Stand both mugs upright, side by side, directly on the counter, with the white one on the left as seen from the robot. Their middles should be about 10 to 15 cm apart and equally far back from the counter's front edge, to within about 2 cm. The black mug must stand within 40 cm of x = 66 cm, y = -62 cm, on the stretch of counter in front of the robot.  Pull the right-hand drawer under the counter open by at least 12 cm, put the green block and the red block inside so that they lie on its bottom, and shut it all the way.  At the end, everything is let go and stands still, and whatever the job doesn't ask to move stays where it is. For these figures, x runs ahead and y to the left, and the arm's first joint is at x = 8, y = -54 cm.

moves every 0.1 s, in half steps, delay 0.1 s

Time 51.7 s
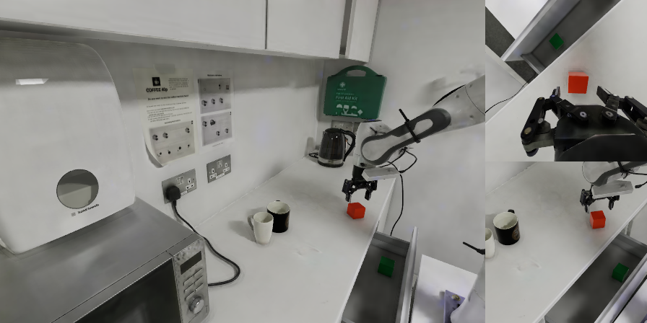C521 R620631468501600498403500478088e672512375

R494530497502512500491
R494552499502510500492
R493564503502506500500
R493560507
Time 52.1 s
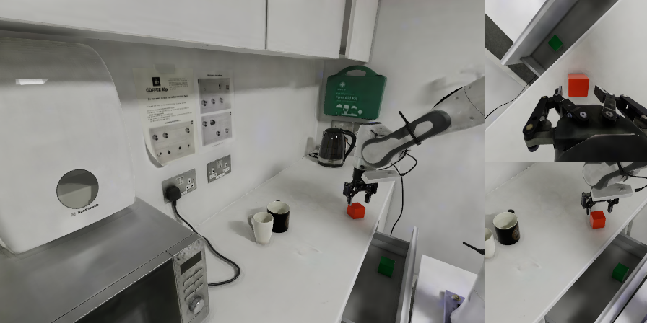C521 R621634466501600498402500481078e671512375

R492544511502504500460
R490528513502502502460
R490516513502502502460
R490512513501502504460
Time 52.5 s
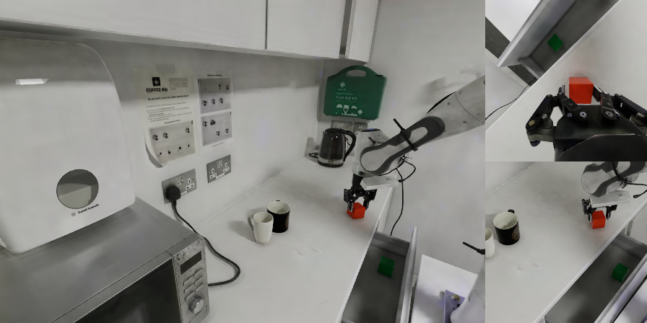C521 R621639466502600499402502482060e669513377

R490510513501502504460
R490510513501502504460
R492510511502500502460
R495510507500500500460
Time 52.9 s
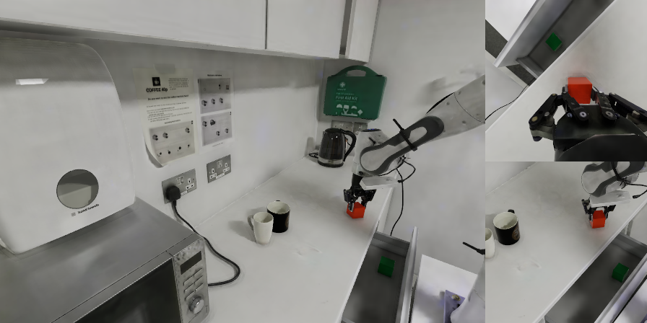C521 R620639467501600499401501483051e669513377

R497510506
R499510504
R499510504
R499510504
R500478502
R500444500
R502444500
R504448499
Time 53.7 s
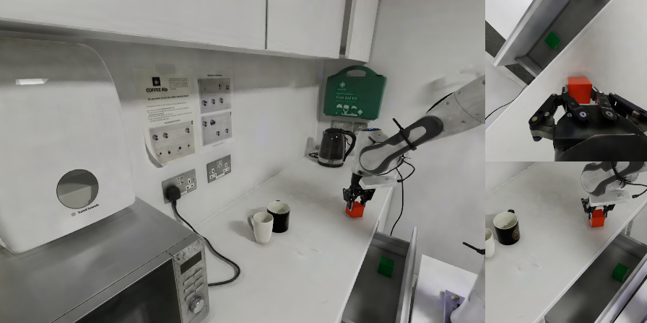C521 R619638468500600500401500484051e669513377

R507460495
R509472491
R509476491
R509478491
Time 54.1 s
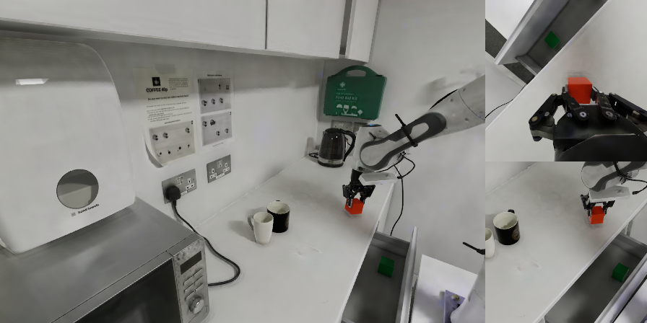C521 R619635468499600500401499483051e670513376

R507478493
R505484495
R503492496
hold
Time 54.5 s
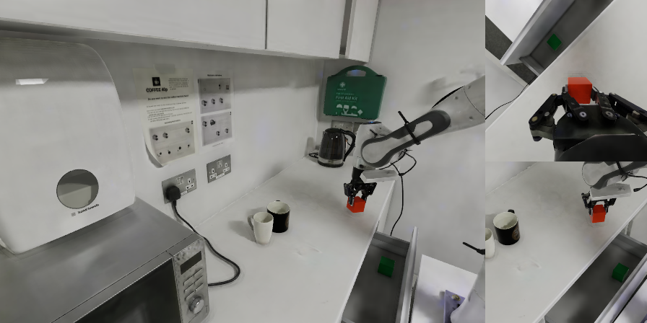C521 R620632467500600499401500483051e672512375

hold
R502504500
R502504502
R502504502
R502504502
R502504502
R502504502
R500504500
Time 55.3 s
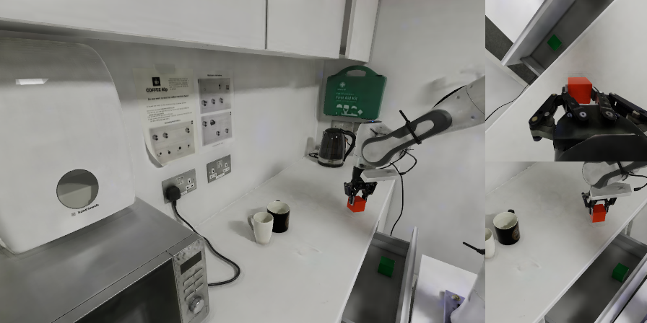C521 R620631467501600499401500483051e672512374

R500504500
hold
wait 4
R519492495502492502490
R536484487502484502490
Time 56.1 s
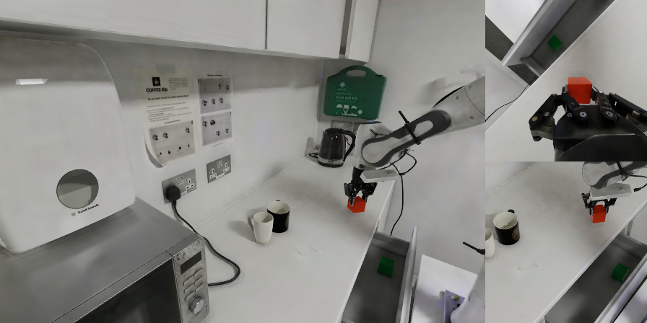C521 R620632467501600499401501483051e672512374

R574472469500466502490
R603458451499450504490
R623454436497438506490
R629454427499430508490
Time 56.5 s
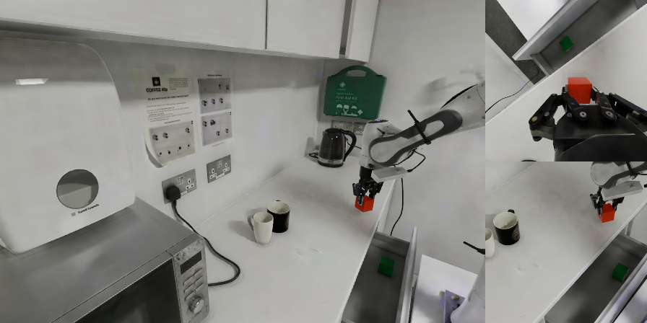C521 R631630466505600499405504468051e678513370

R619466425498426510490
R605480425498422510490
R583512432498432510490
R566540441498442510490
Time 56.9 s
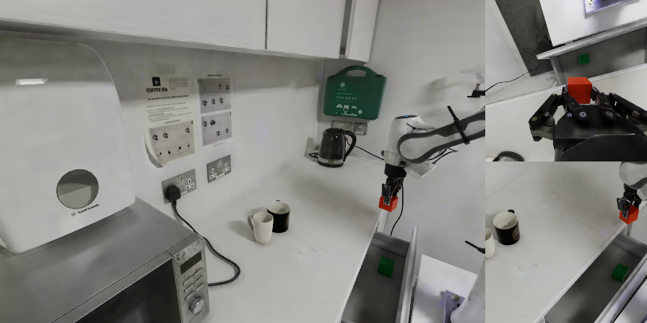C521 R649625460505600500419504441051e693515359

R542574454498458510490
R525598468499470508490
R507618483501480508490
R499630492501488506490
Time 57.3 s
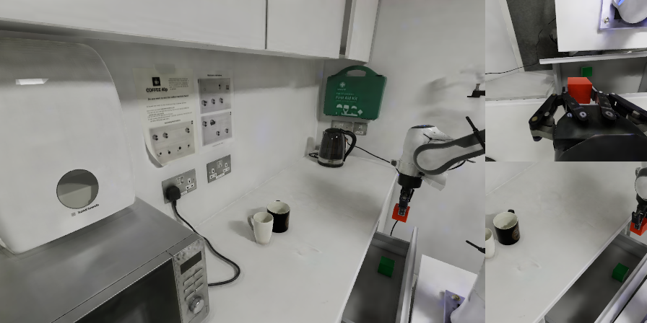C521 R659635452503600499435501424051e700518354

R494638499501492504490
R493642505502492500490
R495632509500494498490
R498622512
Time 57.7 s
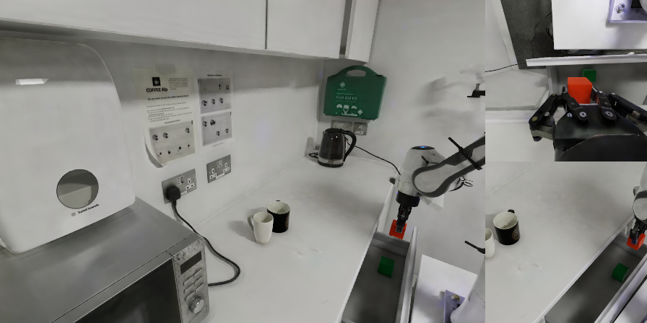C521 R659651450500600500437499423051e694515363

R504600515
R511582518503496494490
R515570521505496493490
R517562521507496493490
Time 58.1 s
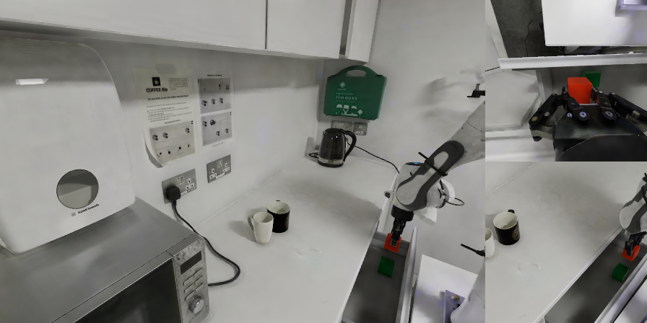C521 R656669449497600496437495423051e673514382

R521564523507496491490
R521570523507494491490
R523568524505494491490
R523562522505496493490
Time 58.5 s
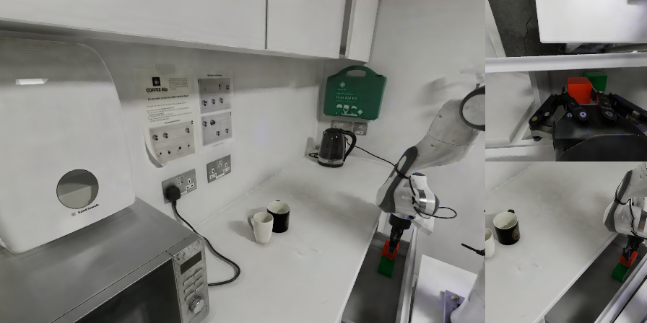C521 R656678449498600498437497422051e654518390

R521548523505496495490
R516536525505498497490
R514526525507498497490
R513522522507498497490
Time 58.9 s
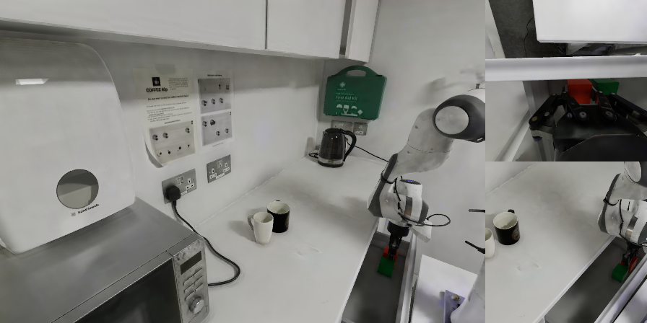C521 R657686449500600497438497422051e646523398

R513512520507498497490
R513506518507498497490
R514504516
R514504514
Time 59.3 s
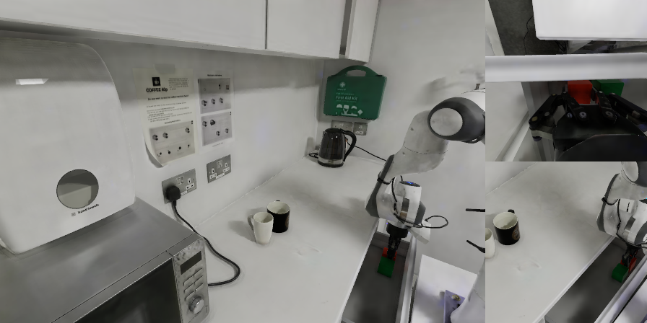C521 R657687450499600498438498422051e645525401

R514504514
R514504514
R514504514
R514504514
R514502514505498497524
R514502514505498497524
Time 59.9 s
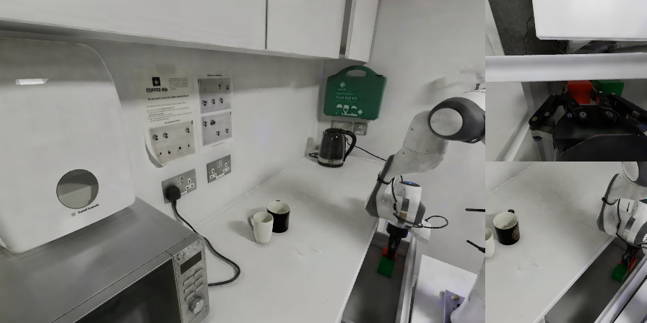C521 R657687450499600498438498422051e645525401

R514502514505498497524
R514500514505498497517
R512484512505500497507
R509468507
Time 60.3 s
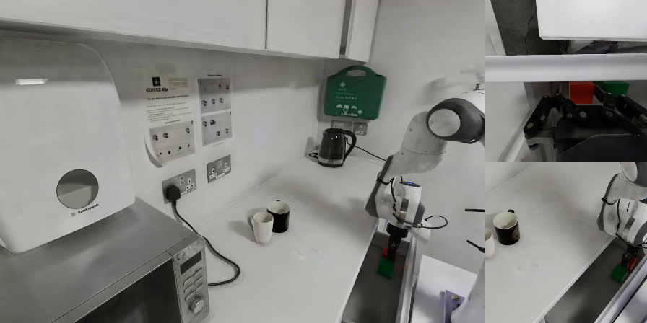C521 R658688451500600499438499421075e645525401

R505452505
R496440497
R488420486495504509500
R483406477487504516500
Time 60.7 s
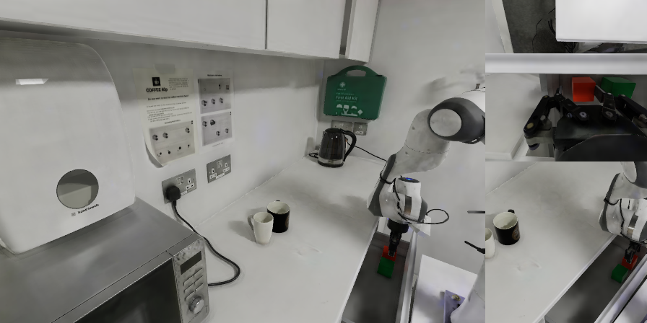C521 R661683456505600501440504420074e646523398

R489382478469506532482
R493368481454508546482
R504362485443508556469
R517358495440508557480
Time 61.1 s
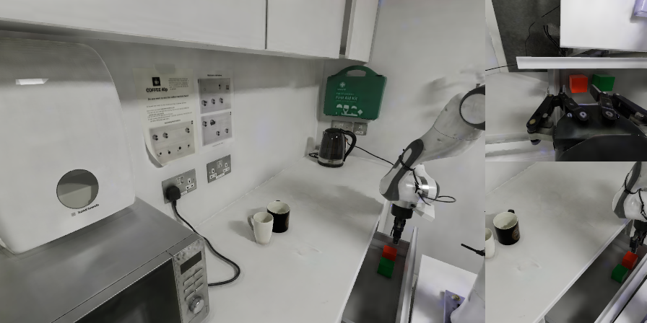C521 R663671456499599490440491420062e657517389

R560382481453504551465
R594408466467506545471
R618452444478508537463
R627482429485510534473
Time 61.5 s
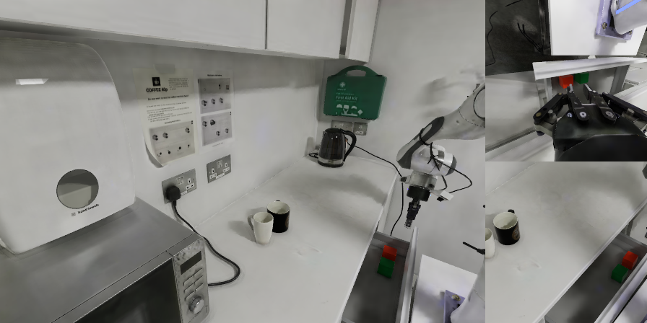C521 R673652454468589467445454430025e668516389

R597522436488508524480
R569552450489504517490
R531578470491498507500
R509594481490496502500
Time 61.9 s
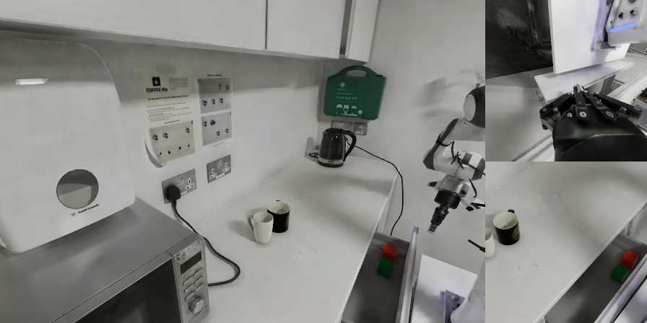C521 R689653447454583468448446434000e669517394

R493592493488494498500
R492586501490494496500
R488560512494496497500
R483534520498500500500
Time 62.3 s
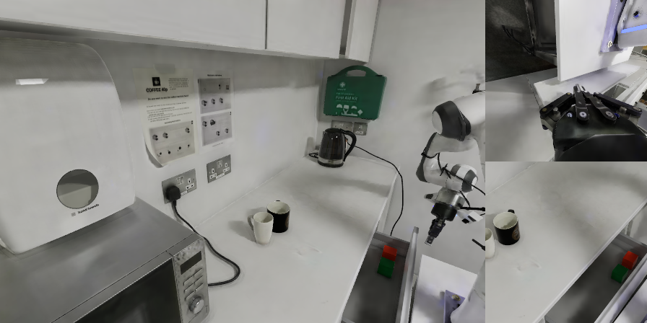C521 R688668445454581464450443435000e661526409

R476512527501504504500
R471498530505508507500
R463492533508510511500
R458490534510512514500
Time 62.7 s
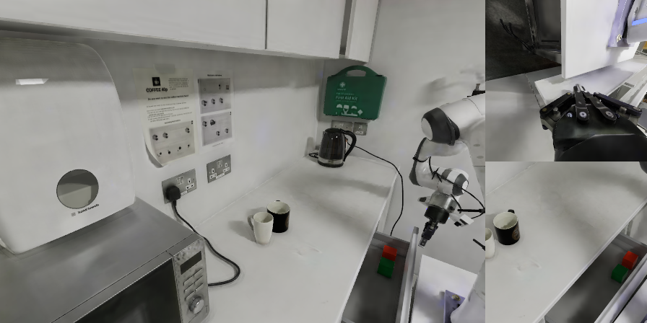C521 R684672449453581466449443435000e658530414

R445488540511516518500
R429486552515518521500
R413484561516520525500
R405480566516520525500
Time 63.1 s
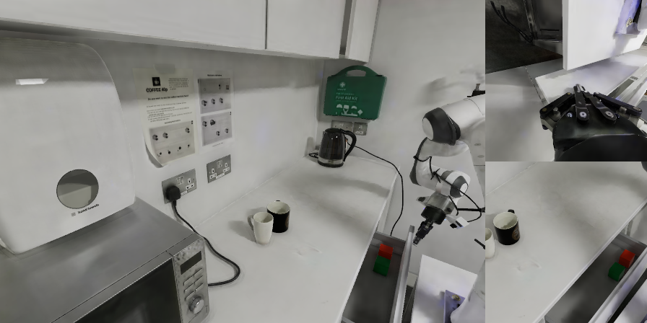C521 R681673453447580472449443435000e659530415

R402478570518520527500
R404476568518520527500
R414474559514518525500
R427472551513516522500
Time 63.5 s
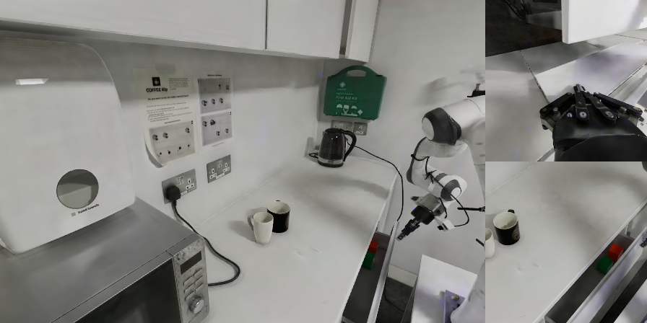C521 R668674463435575486448444435000e660531416

R437472543511512520500
R443472540509512518500
R450474533508508515500
R455474527506506513500
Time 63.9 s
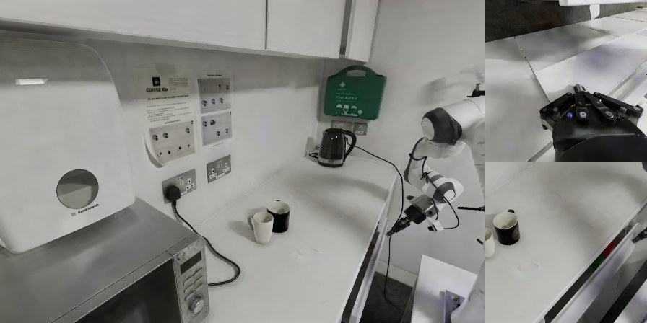C521 R660674469430571495448444436000e660531416

R458476524502504510500
R460476522501502508500
R462478522501502508500
R462478522499502506500
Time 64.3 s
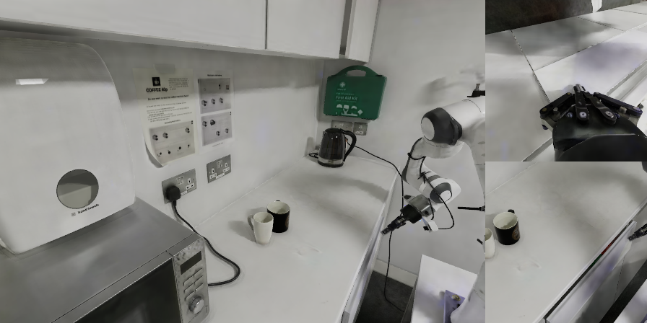C521 R657673472428570498448444435000e659532417

R462480522499502506500
R462480522
R460482522
R460484522
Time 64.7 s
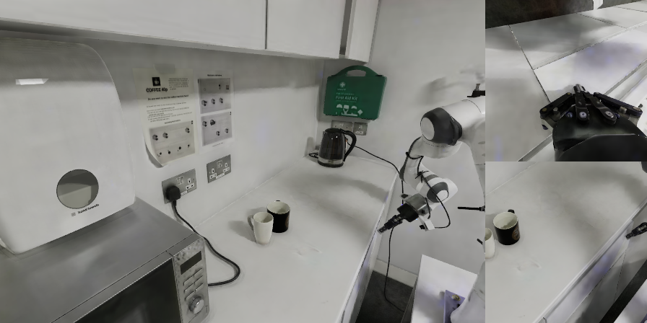C521 R654673474427569498449445434000e659532417

R460484522495502503500
R458486524495502503500
R458484524495502503500
R458484524495502503500
R458484524495502503500
R458484524495502503500
R458484524
R458484524
R458484524
R458484524
R476482510
R496482497
R533470471495502503514
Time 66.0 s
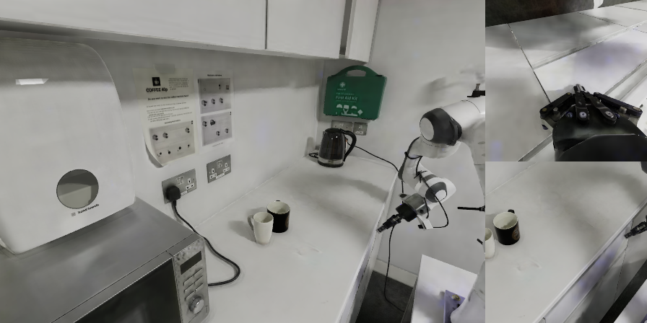C521 R653673474427569498449444434000e659532417

R569458444495502503511
R582414430495502503540
R573368424497502508540
R545350434498502510540
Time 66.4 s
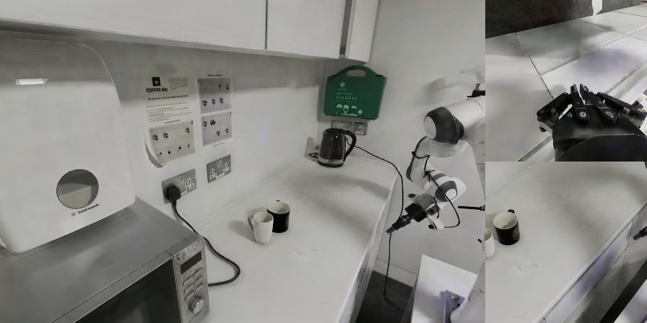C521 R665670470429571497448445435019e662530414

R519352444498502510540
R493390456498502510540
R480430462496502510540
R475462466495502507536
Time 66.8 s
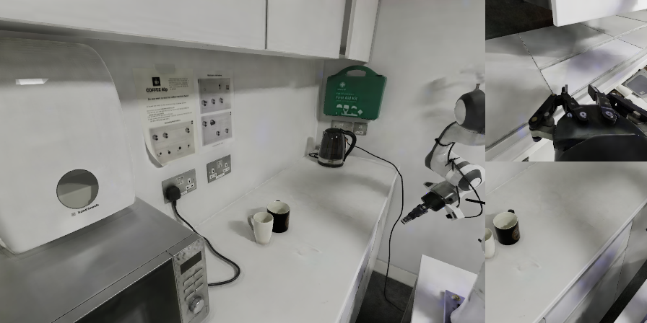C521 R672653466428569500448446434057e670521401

R477482468491500505526
R482488471491500503517
R484488475491500503508
R485486481493500503500
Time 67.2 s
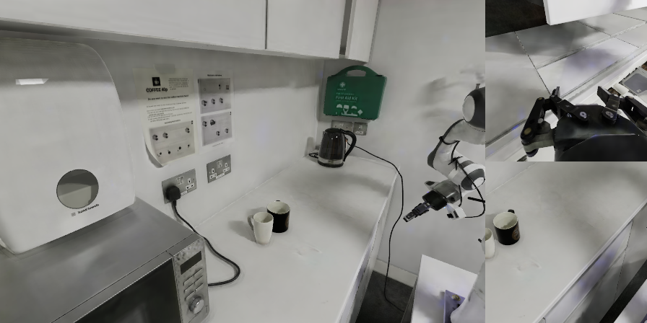C521 R671652464427568499449444434088e672519397

R490486488
R495488493
R498492498
hold
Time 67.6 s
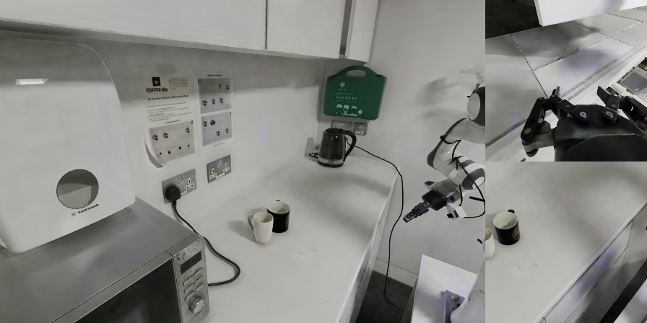C521 R669650462426568497449443436088e672518395

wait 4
R502504502
R502504502
R502504502
R502504502
R502504502
R502504502
R502504502
R502502502
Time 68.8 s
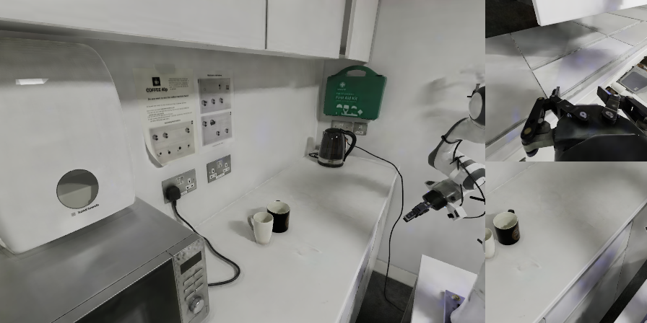C521 R669650462426567498450442436088e673518395

R501500504
R501500504
hold
hold
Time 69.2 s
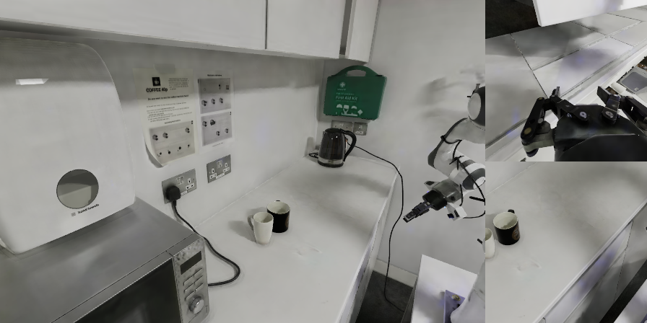C521 R669650462426567497450442436088e673518395

hold
hold
hold
hold
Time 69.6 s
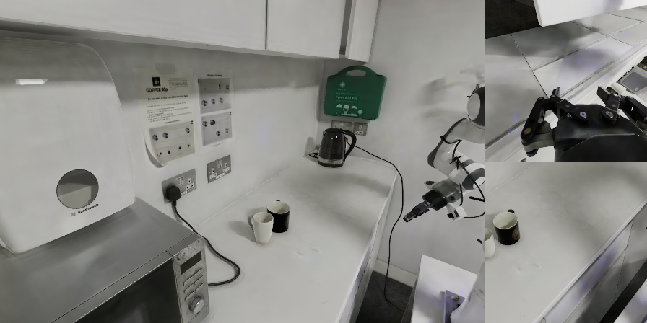C521 R669650462426567497450442436088e672518395

hold
hold
hold
hold
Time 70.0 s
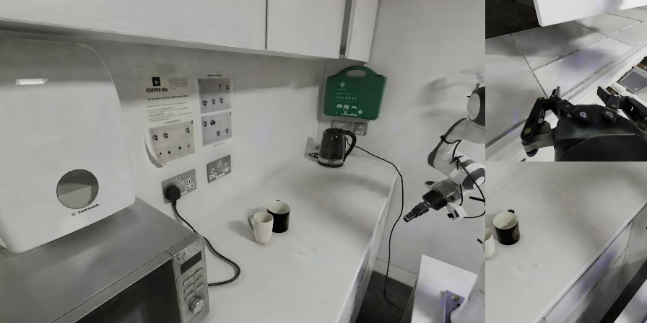C521 R669650462426567497450442436088e672518395

hold
hold
hold
hold
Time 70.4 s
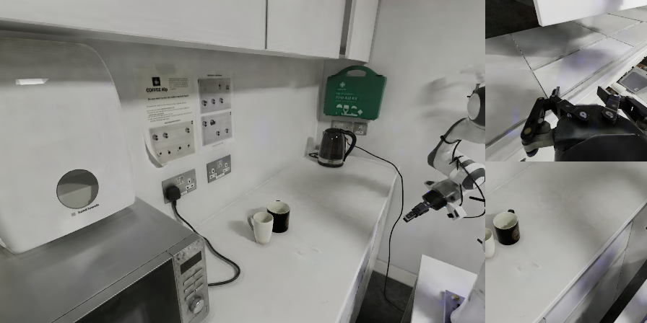C521 R669650462426567497450442436088e672518395

done
